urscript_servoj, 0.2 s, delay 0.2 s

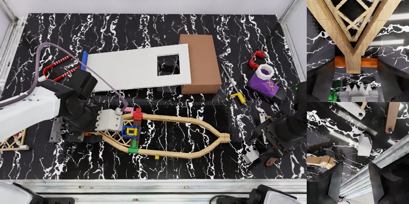R joints -20 72 47 -63 -4 38, 172 -331 79, 5 3 -100, -85 -53 -6, 45. L joints -25 93 52 -44 13 69, 242 193 21, -1 -23 -97, -100 7 0, 71. Camera -10 -11 724, 45 -1 -89, 0 -100 1
servoj([-0.3444, 1.2616, 0.8212, -1.0909, -0.0656, 0.6669]) # right
rq_move(121) # right
servoj([-0.4378, 1.6286, 0.9011, -0.7650, 0.2191, 1.2035]) # left
rq_move(45) # left

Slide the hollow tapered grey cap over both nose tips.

servoj([-0.3448, 1.2461, 0.7777, -1.0957, -0.0248, 0.7033]) # right
rq_move(122) # right
rq_move(92) # left
